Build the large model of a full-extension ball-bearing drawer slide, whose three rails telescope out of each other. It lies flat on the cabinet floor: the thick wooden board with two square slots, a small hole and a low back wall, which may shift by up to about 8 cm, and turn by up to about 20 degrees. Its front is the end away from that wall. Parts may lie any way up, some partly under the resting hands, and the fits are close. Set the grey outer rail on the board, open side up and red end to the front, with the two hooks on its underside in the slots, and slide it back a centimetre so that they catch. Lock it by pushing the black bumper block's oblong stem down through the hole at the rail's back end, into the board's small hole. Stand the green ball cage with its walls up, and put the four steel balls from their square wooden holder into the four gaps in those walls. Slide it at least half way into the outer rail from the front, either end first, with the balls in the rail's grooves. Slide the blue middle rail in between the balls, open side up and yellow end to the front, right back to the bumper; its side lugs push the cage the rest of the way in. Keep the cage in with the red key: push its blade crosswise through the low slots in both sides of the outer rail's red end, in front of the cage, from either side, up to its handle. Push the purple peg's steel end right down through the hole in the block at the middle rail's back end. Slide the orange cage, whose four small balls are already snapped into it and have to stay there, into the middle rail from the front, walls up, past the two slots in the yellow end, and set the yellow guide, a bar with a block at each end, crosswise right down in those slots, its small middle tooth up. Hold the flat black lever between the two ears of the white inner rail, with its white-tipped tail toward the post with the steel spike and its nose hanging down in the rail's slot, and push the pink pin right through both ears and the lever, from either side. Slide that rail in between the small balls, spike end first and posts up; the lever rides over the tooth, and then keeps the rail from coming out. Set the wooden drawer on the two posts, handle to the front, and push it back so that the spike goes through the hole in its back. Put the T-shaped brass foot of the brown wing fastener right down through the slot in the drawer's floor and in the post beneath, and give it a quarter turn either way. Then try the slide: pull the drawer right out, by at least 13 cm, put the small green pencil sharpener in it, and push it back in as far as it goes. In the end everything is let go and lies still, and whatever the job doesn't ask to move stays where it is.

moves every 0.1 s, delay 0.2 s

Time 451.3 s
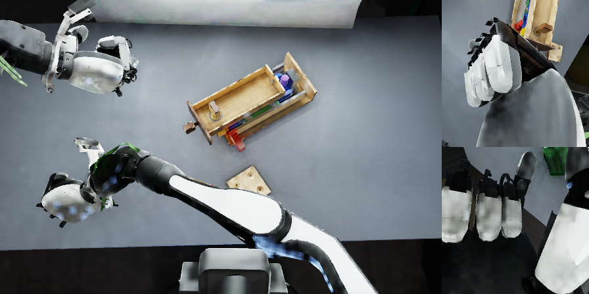C573 R416710291489598516582500558036 L442667356484579560579546460089

R499508498
R500508498
R499507497
R499504497499500500461
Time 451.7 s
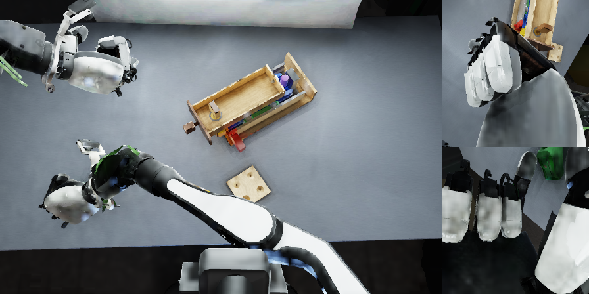C573 R416713291489598516582500558036 L442667356484579560579546460089

R499501498499500500461
R500500498500500500478
R500500499500500500487
R501500499500499500487
